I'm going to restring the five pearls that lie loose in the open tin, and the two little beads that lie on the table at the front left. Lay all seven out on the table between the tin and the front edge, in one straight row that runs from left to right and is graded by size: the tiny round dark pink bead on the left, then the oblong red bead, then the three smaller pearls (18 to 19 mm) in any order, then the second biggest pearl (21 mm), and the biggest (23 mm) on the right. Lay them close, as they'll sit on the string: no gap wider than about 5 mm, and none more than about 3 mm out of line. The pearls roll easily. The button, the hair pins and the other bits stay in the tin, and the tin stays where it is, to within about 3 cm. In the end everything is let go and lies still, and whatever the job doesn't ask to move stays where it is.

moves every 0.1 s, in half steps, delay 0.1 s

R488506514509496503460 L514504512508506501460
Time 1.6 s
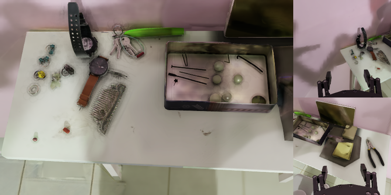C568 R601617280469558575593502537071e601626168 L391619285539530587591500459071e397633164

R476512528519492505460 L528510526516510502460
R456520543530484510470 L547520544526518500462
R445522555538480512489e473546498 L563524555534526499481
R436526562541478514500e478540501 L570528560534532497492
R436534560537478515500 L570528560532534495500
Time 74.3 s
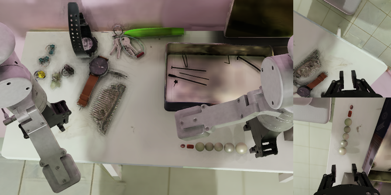C568 R537656293500600501484499599034e602570249 L446661299500600499415500448017e387570253

hold
hold
hold
hold
hold
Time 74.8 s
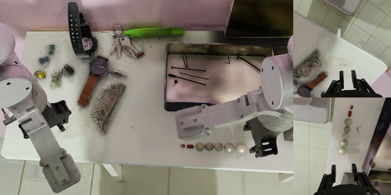C568 R537656293500600501484499599034e602570249 L446661299500600499415500448017e387570253

done
